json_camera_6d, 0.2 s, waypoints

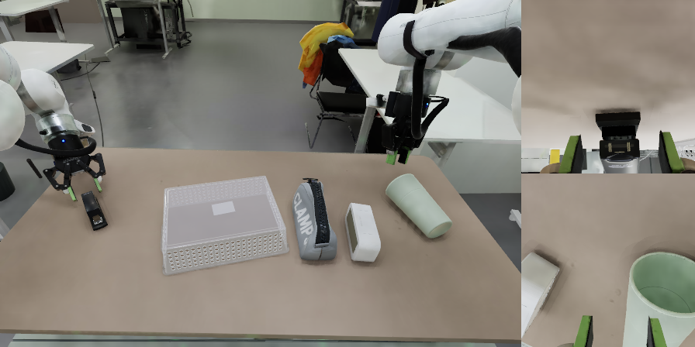R 356 -35 753, -11 94 33, 90 -5 44, 39. L -464 56 774, 43 90 -4, 81 -36 47, 55. Camera 566, 2 -78 -62
{"right": {"position": [0.356, -0.035, 0.753], "rotation": [-0.428, -0.344, 0.836, 0.897, -0.048, 0.439], "gripper": 0.039}, "left": {"position": [-0.464, 0.056, 0.774], "rotation": [-0.406, 0.235, 0.883, 0.808, -0.359, 0.467], "gripper": 0.055}}

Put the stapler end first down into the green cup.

{"right": {"position": [0.348, -0.036, 0.771], "rotation": [-0.397, -0.193, 0.897, 0.918, -0.087, 0.388], "gripper": 0.040}, "left": {"position": [-0.464, 0.056, 0.774], "rotation": [-0.406, 0.235, 0.883, 0.808, -0.359, 0.468], "gripper": 0.055}}
